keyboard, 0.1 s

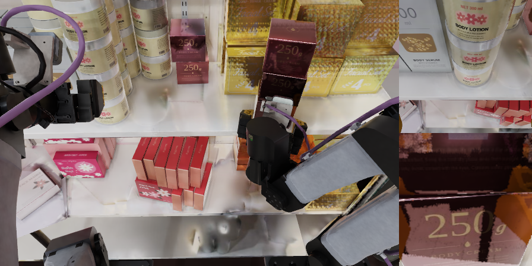R 175 464 470, 32 13 94, 95 -2 -32, 92. L -237 313 374, -3 54 84, 100 0 4, 92. Camera 498, 0 74 67, 100 0 0

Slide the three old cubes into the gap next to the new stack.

R> d1 w3 q2 L> s1
